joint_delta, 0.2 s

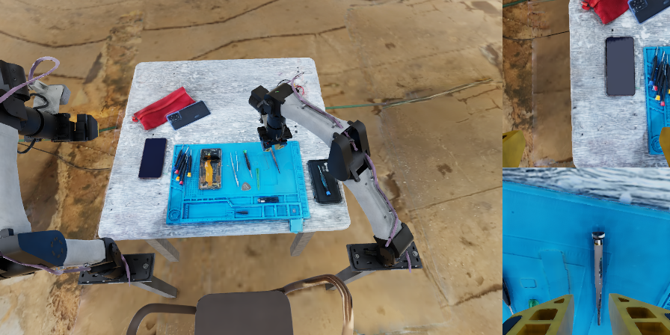R joints 39 145 137 -82 -2 27, 373 -87 56, -3 3 -100, 20 -98 -3, 24. L joints 12 76 97 -83 7 11, 274 439 311, 49 -2 -87, -1 -100 2, 94. Camera -170 13 876, 49 -3 -87, -5 -100 0

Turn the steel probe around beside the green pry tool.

R497500503495496498501
